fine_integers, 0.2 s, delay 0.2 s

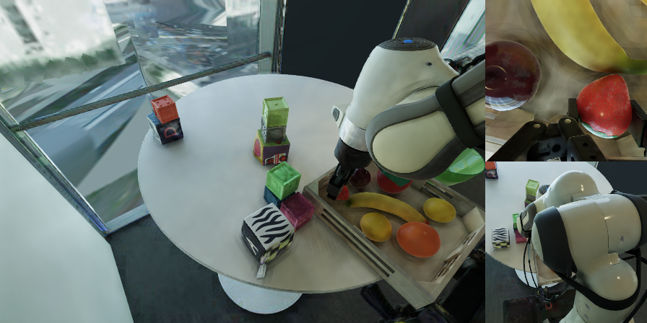R 490 53 36, 0 0 -100, -31 95 0, 44. Camera 324 438 505, 58 -38 -72, -55 -83 -1
48983,5270,3562,-4889,31030,42,4357

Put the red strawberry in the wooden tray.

49379,5284,3212,-4795,31063,-42,361
